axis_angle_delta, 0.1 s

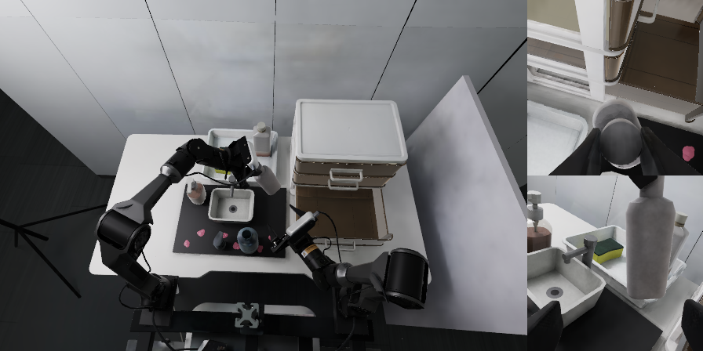R 212 -76 186, 80 56 -23, 60 -76 24, 85. L 342 1 256, 15 -74 -66, -96 -27 9, 26. Camera -86 -45 1047, 46 3 -89, 4 -100 -1

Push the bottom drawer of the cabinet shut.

right position: -2.5 -1.5 -1.6; rotation: 0.41 0.68 -0.61 6.7; gripper: 7.0
left position: 3.3 0.2 -1.1; rotation: 0.55 0.24 0.80 9.9; gripper: 0.0
